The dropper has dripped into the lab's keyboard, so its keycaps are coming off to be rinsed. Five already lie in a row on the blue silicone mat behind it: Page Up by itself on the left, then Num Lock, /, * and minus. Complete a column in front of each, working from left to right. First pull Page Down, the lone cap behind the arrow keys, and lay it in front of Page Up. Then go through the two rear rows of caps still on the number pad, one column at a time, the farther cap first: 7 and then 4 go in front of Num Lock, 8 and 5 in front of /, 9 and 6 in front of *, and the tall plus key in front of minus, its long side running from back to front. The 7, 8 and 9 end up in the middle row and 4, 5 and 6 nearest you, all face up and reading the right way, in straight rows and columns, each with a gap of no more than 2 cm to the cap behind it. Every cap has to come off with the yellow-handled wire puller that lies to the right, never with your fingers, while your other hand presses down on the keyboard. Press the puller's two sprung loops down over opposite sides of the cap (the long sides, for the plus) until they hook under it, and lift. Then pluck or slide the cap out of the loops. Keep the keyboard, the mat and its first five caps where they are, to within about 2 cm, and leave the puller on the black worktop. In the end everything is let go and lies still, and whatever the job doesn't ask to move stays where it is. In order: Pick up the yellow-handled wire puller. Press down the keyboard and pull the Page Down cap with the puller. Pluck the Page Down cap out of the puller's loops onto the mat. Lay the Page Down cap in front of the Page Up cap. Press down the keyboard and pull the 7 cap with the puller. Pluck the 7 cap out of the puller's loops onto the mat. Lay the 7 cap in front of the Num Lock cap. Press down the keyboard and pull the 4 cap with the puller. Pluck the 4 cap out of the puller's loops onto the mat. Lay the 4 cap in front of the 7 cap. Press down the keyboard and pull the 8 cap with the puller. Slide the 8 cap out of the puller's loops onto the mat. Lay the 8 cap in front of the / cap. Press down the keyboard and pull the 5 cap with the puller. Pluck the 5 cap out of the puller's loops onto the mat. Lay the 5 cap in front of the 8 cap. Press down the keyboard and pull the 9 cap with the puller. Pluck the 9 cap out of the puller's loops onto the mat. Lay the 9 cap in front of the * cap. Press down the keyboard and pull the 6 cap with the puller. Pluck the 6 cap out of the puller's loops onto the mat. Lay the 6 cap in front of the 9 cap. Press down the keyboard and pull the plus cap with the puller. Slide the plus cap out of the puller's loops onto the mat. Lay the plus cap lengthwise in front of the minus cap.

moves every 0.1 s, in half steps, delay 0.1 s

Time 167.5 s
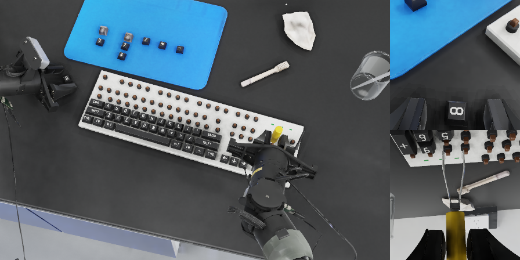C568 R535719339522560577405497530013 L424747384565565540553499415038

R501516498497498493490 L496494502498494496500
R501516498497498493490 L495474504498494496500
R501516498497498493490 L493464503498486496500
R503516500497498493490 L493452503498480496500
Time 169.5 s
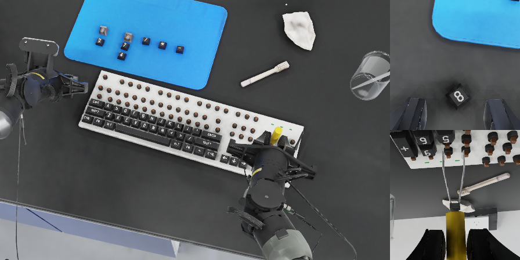C568 R535720338522560577405498530013 L423742381509582556599498486038

R503506500 L505474521522464504500
R503508500 L507478517528468505500
R502508501 L507480515534472507500
R502508501 L511484513536476509500
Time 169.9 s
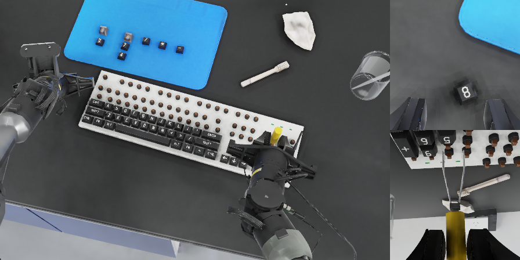C568 R535720338523560577404499529013 L422742380491580559599502513038

R503506500 L514482515530488507500
R503506500 L515480516529488508500
R502506501 L511482513526482512500
R500506500 L507484510519472511500
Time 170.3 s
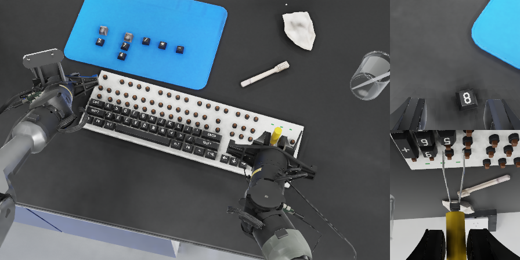C568 R535721338523560576404499529013 L422741380479571567596501529038

R503506500 L506488509512468511500
R503506500 L502488511506470512500
R503506500 L501484513506470512500
R502506501 L498486513506482512500
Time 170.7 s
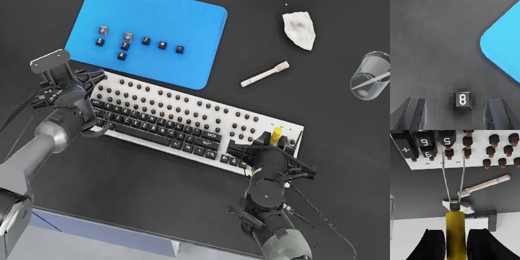C568 R535721338523560576404499529013 L424740380464568564588501548038

R503506500 L496488512506494512500
R501504498 L495488514506504512500
R500504500 L495488516506506512500
R502504501 L495488516506508512500
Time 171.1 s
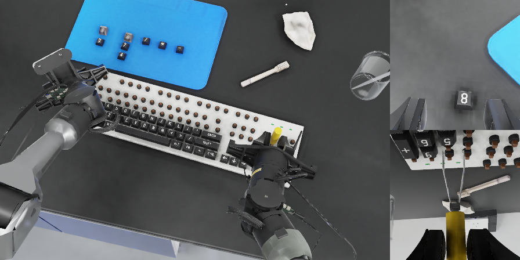C568 R535721338523560576404499529013 L424740379459568561583501555038

R503504500 L495486516506508512500
R503504500 L497486515506508512500
R500504500 L497486515506508512500
R503504500 L495488516506508512500
R503504500 L495486516505508514500
R503504500 L497486515505508514500
L495486516505508514500
R500504500 L497486518505508514500
L497486518505508514500
L497488518505508514500
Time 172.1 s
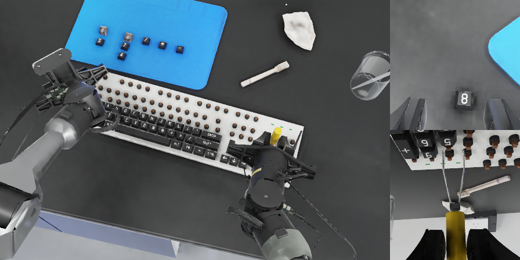C568 R535721338523561576404499529013 L424740379459568561583500556038

L497488515505510514500
L497488515505510514500
L497486515505510514500
L498486516505510514500
L498488516505510514500
L497486515505510514500
L497486515505510514500
L497488515505510514500
L498486516505510514500
L498486516505510514500
L495492524505514514500
L493496530507518515500
L491502540507522517500
L489506546507526517500
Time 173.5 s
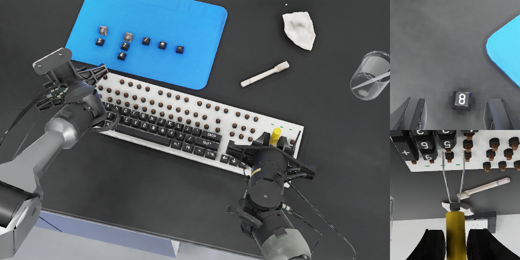C568 R535721338523561576404500529013 L424741380460568562584500555038

L490510542507522517500
L491510536505518516500
L493510527507514515500
L496510522508514513500
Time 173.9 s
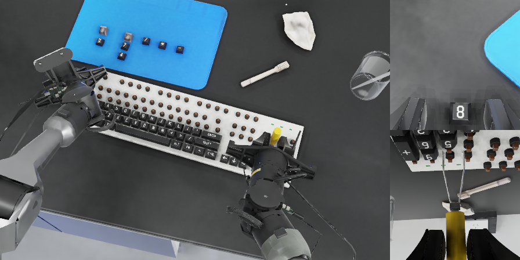C568 R535721338523561576404500529013 L423745383461567563587502550038

L496510522508512513500
L494514518505512514500
L492516514503510512500
L493520513503510512500
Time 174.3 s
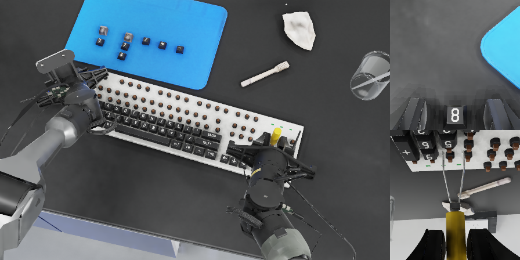C568 R535721338523561576404500529013 L423747385462565565587501549038

L493518510501510513500
L494518508499512514500
L493518507498512513462
L493518507498512513462
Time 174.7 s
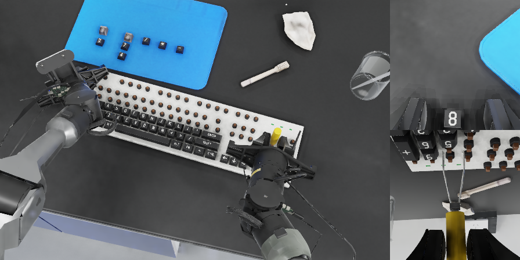C568 R535721338523561576404500529013 L423747385462565567587499550031

L491518506498510516477
L490516503498510516486
L488516503498510516486
L489516502497508515486
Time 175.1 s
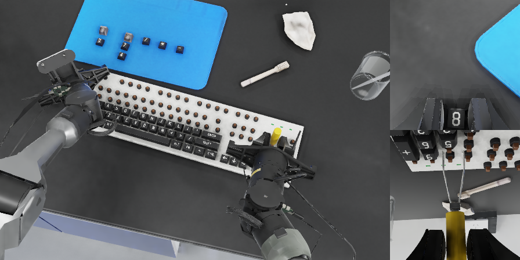C568 R535721338523561576404500529013 L424747386463564567587499549016

L490502503497508515490
L489486505497510515490
L500466510498514513490
L512448518499518512490
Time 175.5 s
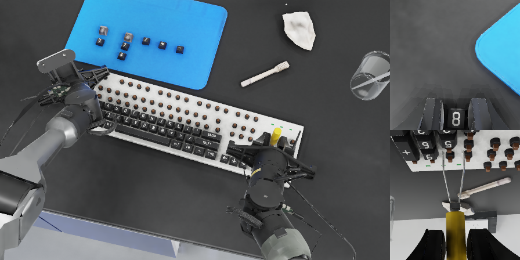C568 R535721338523561576404500529013 L424747385463565566588501548016

L535436533500530510490
L556430545504540508490
L554438544507540507490
L563440546508544506490
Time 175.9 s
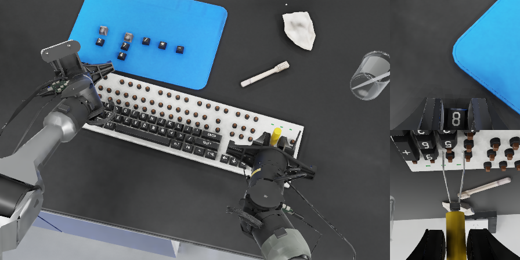C568 R535721338523561576404500529013 L428742388470568567592502538016

L573438550506546505490
L568440549508544506490
L575446547511548505490
L584456544512550504490
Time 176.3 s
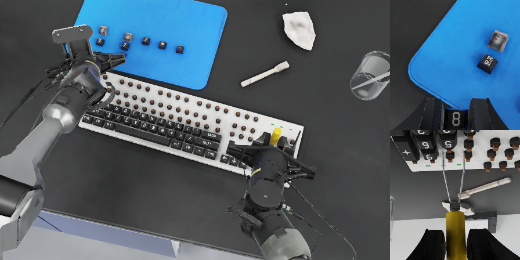C568 R535721338523561576404500529013 L437736393483570569597501522016

L567462536514542505490
L574466534518544506490
L578470532521544505490
L568468532522538504490
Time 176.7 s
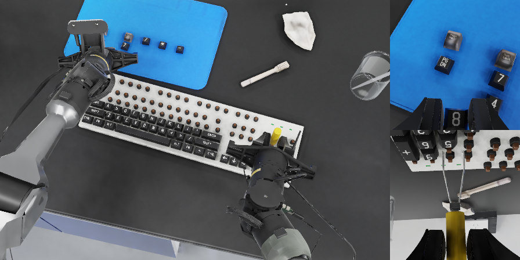C568 R535721338523561576404500529013 L446736395496572570600501505016

L567466531522538504490
L561460532523534502490
L560458533524534500490
L555456530524530500490
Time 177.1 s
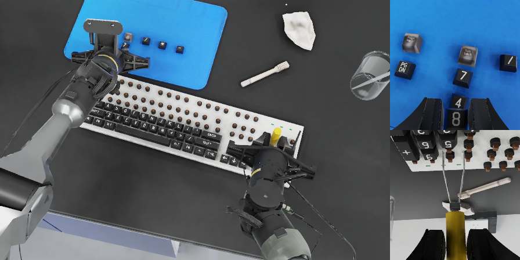C568 R535721338523561576404500529013 L454738396506572570599501490016

L546456528524524500490
L539454528524522500490
L537450531526520499490
L537450531526520499490
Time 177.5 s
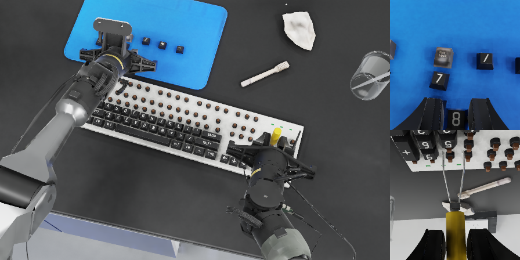C568 R535721338523561576404500529013 L459738397513572569598501481015

L535450530526518499490
L535450530527518500490
L531448529528516498490
L525448530527512497490
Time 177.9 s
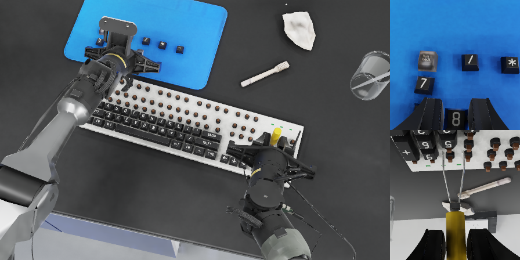C568 R535721338523561576404500529013 L462739397517572568597501475015

L519446531527508497490
L516446529526508499490
L515446528526508499490
L515446528526508499490
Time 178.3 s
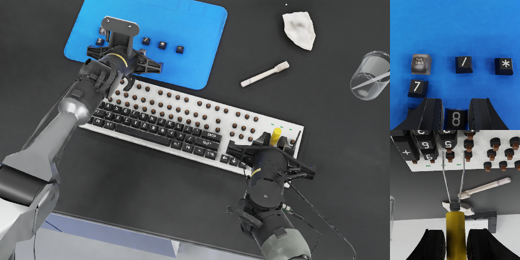C568 R535721338523561576404500529013 L463739397518571568596501473015

L515446528526506499490
L513446529526506499490
L513446529526506499490
L515448528526506499490
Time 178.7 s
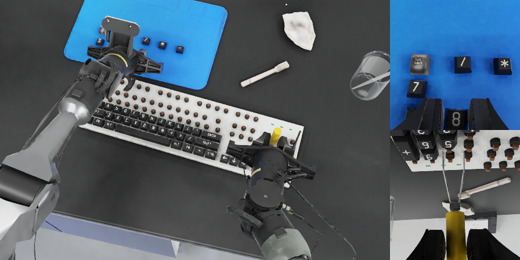C568 R535721338523561576404500529013 L463739397519571568596501473015

L513448527526506499490
L513448527526506499490
L512450528526506499490
L513450527526506499490
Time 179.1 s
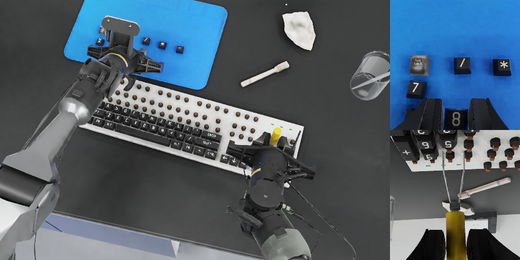C568 R535721338523561576404500529013 L463739397519571568596500473015

L513450527526506499490
L513450527526506499490
L513450527526508499490
L513450527524508500490
L513450527524508500490
L513450527524506500490
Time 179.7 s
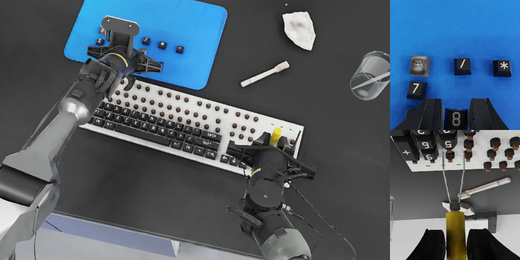C568 R535721338523561576404500529013 L463739397519571568596500473016

L513450527526506499490
L513450527524506498490
L513450527524506498490
L513450527524506500490
L512450528524506500490
L513450527524506498490
L519454538528508498490
L524460552533510499490
L529464558534510500490
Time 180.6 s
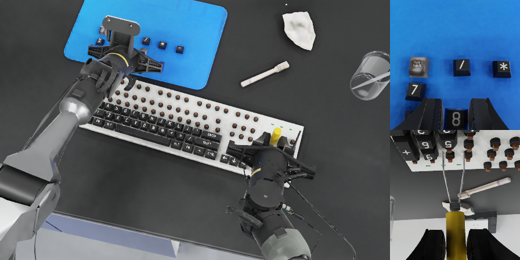C568 R535721338523561576404500529013 L464739398519570569596500473016

L529466558536510499490
L526466546533510499490
L522464538530510499490
L519464531530508499490
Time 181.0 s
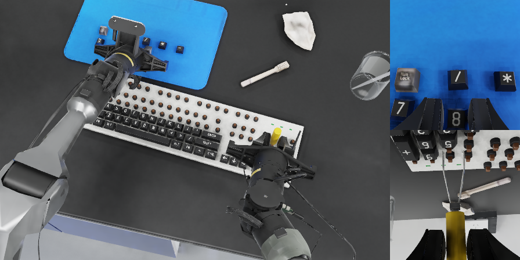C568 R535721338523561576404500529013 L466744402520568570596501472015

L518464530530508499490
L519466528528508498490
L517474524526510499490
L516472522523510499490
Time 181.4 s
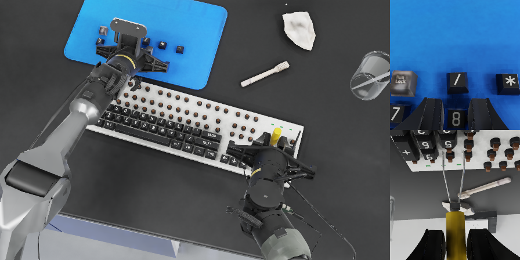C568 R535721338523561576404500529013 L466746403520566572596502472015

L515472521523508499490
L513472519520508500514
L514472518520508500509
L513472517519508501506
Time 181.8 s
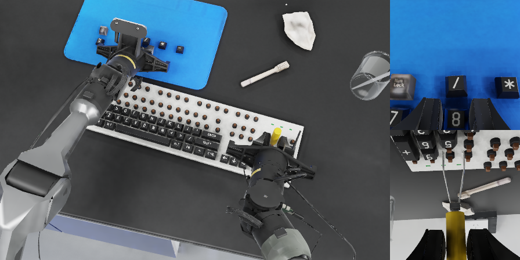C568 R535721338523561576404500529013 L466746404521565573596502472021

L515472516519508501500
L515472516519508501500
L515472516519508501500
L515472516519508501500
L515454516519508501500
L513436517519508501500
L512418514520508502500
L511402513522508501500
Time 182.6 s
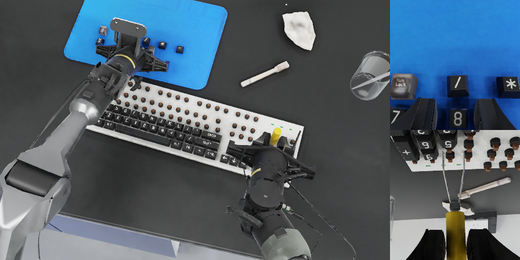C568 R535721338523561576404500529013 L466746404520566573596502472024

L508384506523506499500
L507368497526506499500
L522386484526516499500
L537412473523528499500
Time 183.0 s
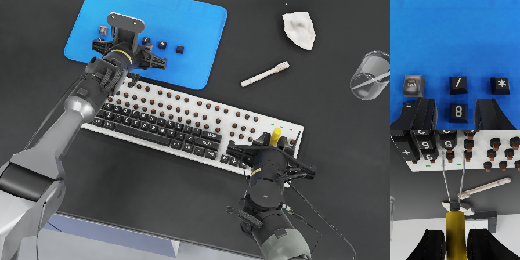C568 R535721338523561576404500529013 L465737401520567572596503471024

L554436460519540501500
L561444453519544501500
L546442477522530501500
L544442477522528501500
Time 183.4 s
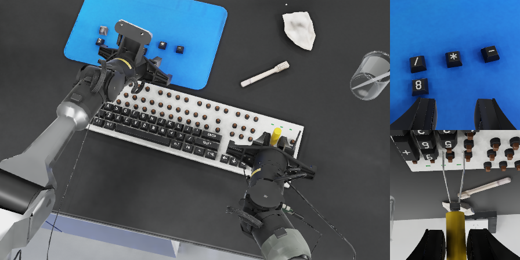C568 R535721338523561576404500529013 L473735390534570563588501452024

L543446472519530501500
L534452477519526501500
L537456473516528502500
L540460465512530501500
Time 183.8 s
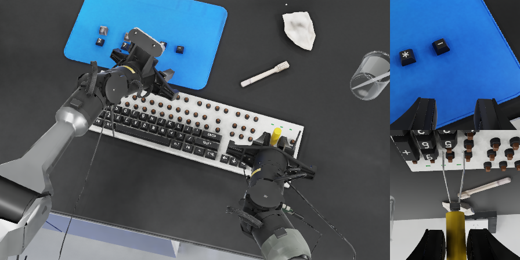C568 R535721338523561576404500529013 L480733383545570556578500437024

L533464472512524501500
L535472466513526499486
L538482458511528498486
L531484463513524499493
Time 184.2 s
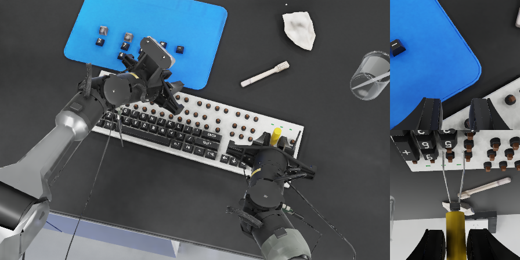C568 R535721338523561576404500529013 L486732374554570546565499424014

L535488459512526497500
L537492453511528495500
L532492459511526495500
R503508500 L536496454508528496500
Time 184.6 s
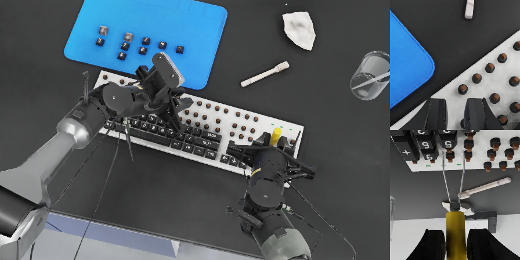C568 R535721338523561576404500529013 L493733364563569536551498414010

R504516501 L539498446508532496500
R506520499 L534498453508528496500
R505524496 L537500445506530495500
R504524495499502502490 L542500439505532494500
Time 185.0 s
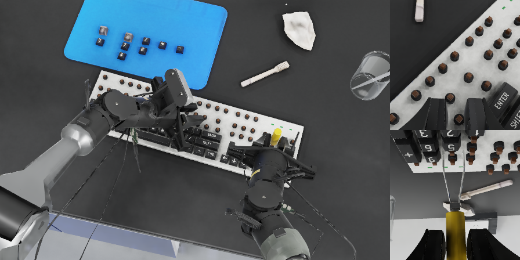C568 R536723338524560576404502529013 L499734355571566525534499406010

R501520496 L536498447505528494500
R504516495 L532508452504526495500
R506510495 L529518457504524495500
R511508495 L518536468500516497500
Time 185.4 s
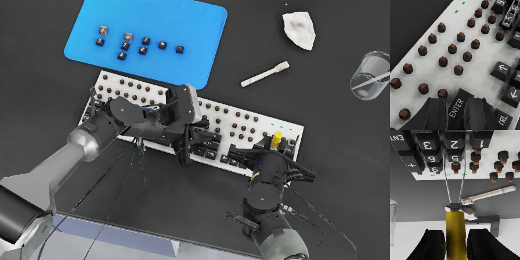C568 R536725338524560576404502529013 L504734347576564514518500402010

R517508493 L506554477496508502500
R526508492496502502490 L496568482493502507500
R530506489 L489572485493502510500
R521512491 L488566489493500510500
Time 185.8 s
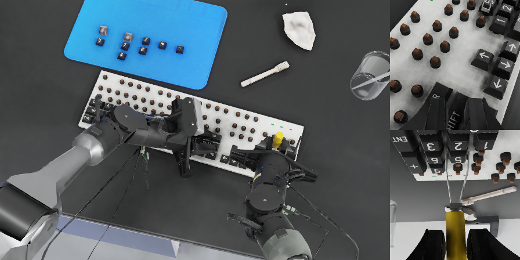C568 R537726338523560576404501528013 L505740343576564509512499401010

R516518492 L485576487491500513500
R510522493497504500490 L485574487491500513500
R505528494494504501490 L485572487491500513500
R503534492493504500490 L485572487491500513500
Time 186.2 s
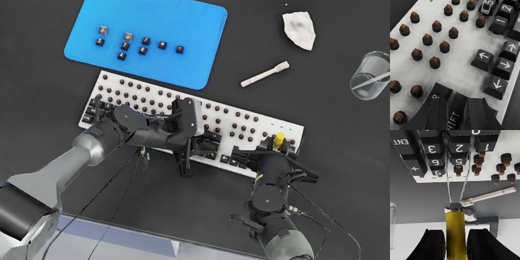C568 R537726338522560577404500528013 L506740343577564509512499401010

R503538492493504500490 L485572487491500513500
R504536491494506501490 L485572487491500513500
R507540490493506500490 L485572487491500513500
R508542489493506500490 L485572487491500513500
